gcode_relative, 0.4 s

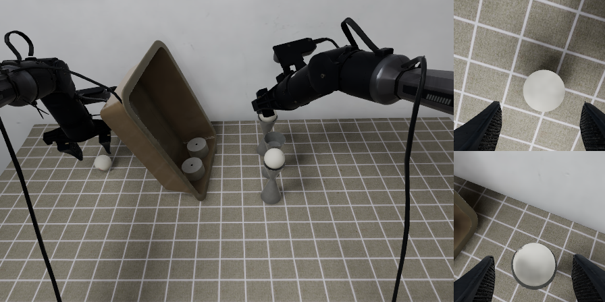R 513 -74 161, 62 28 -73, 40 -91 0, 57. L 473 340 70, 14 4 -99, 27 -96 -1, 57. Camera 17 20 535, 69 1 -72, -1 -100 -3

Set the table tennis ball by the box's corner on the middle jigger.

T1 G91 G1 X-74.6 Y-62.2 Z37.1 A0.5 B2.0 C-4.3 S57.7
T2 G91 G1 X3.3 Y1.1 Z-26.3 A0.0 B0.0 C0.0 S55.0
